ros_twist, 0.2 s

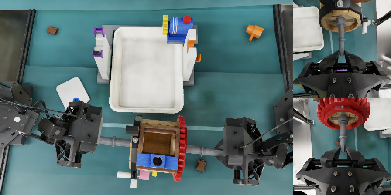R -106 -179 108, 1 52 -86, 100 -7 -3, 17. L -82 144 114, -4 -47 -88, -100 8 0, 17. Camera -176 0 785, 30 2 -95, 3 -100 -1

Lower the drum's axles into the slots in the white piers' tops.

right_twist: {linear: {x: 0.031, y: 0.010, z: 0.132}, angular: {x: 0.00, y: 0.00, z: 0.01}}
right_gripper: {position: 0.005}
left_twist: {linear: {x: 0.019, y: 0.012, z: 0.130}, angular: {x: -0.01, y: 0.03, z: 0.01}}
left_gripper: {position: 0.003}
